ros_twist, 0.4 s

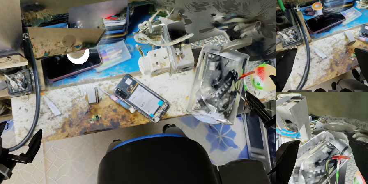R 162 -276 194, 89 37 -27, 38 -93 -4, 67. L 163 274 181, 76 -32 -56, -36 -93 4, 82. Camera 107 17 707, 18 -3 -98, -17 -98 0

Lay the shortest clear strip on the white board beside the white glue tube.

right_twist: {linear: {x: 0.061, y: 0.027, z: -0.038}, angular: {x: -0.13, y: 0.18, z: -0.49}}
right_gripper: {position: 0.024}
left_twist: {linear: {x: 0.000, y: 0.000, z: 0.000}, angular: {x: 0.00, y: 0.00, z: 0.00}}
left_gripper: {position: 0.082}
